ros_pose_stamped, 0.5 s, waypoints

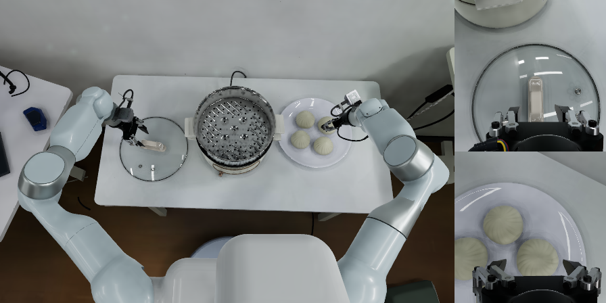R 633 -381 73, 29 18 -94, 50 -87 -1, 90. L 536 357 108, -5 -30 -95, -98 17 0, 55. Camera 76 22 1345, 32 1 -95, 2 -100 -1
right_pose: {position: {x: 0.6330, y: -0.3811, z: 0.0732}, orientation: {x: -0.951, y: -0.255, z: -0.166, w: 0.048}}
right_gripper: {position: 0.0896}
left_pose: {position: {x: 0.5364, y: 0.3570, z: 0.1084}, orientation: {x: 0.635, y: -0.757, z: 0.098, w: 0.117}}
left_gripper: {position: 0.0549}

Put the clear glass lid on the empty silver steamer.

right_pose: {position: {x: 0.5964, y: -0.3828, z: 0.1738}, orientation: {x: -0.951, y: -0.253, z: -0.169, w: 0.047}}
right_gripper: {position: 0.0895}
left_pose: {position: {x: 0.5365, y: 0.3571, z: 0.1085}, orientation: {x: 0.635, y: -0.757, z: 0.098, w: 0.117}}
left_gripper: {position: 0.0552}
